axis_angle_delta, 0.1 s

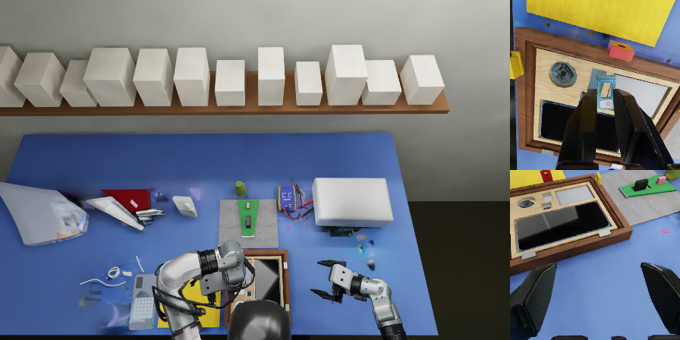R 226 -156 94, 26 82 -50, 95 -31 -1, 75. L 194 92 82, -5 8 -100, 96 26 -3, 13. Camera 49 15 1095, 46 2 -89, 4 -100 -1

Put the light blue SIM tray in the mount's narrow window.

right position: 0.0 0.0 0.0; rotation: -0.39 0.91 -0.13 0.1; gripper: 7.5
left position: -0.7 -1.5 -0.7; rotation: -0.01 -0.12 -0.99 12.9; gripper: 0.0
